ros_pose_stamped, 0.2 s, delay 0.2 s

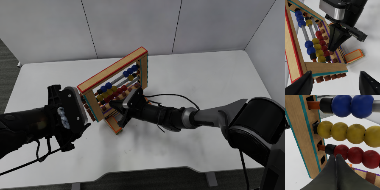R 323 102 150, 44 88 -20, 88 -46 -9, 0. L 216 155 295, 54 -36 -76, -84 -18 -50, 55. Camera -3 8 704, 54 -2 -84, -5 -100 -1
right_pose: {position: {x: 0.3228, y: 0.1017, z: 0.1499}, orientation: {x: -0.675, y: -0.377, z: -0.524, w: 0.357}}
right_gripper: {position: 0.0000}
left_pose: {position: {x: 0.2163, y: 0.1552, z: 0.2946}, orientation: {x: -0.689, y: 0.637, z: -0.341, w: 0.051}}
left_gripper: {position: 0.0553}

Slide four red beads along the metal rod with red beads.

right_pose: {position: {x: 0.3415, y: 0.1072, z: 0.1469}, orientation: {x: -0.675, y: -0.377, z: -0.524, w: 0.357}}
left_gripper: {position: 0.0555}
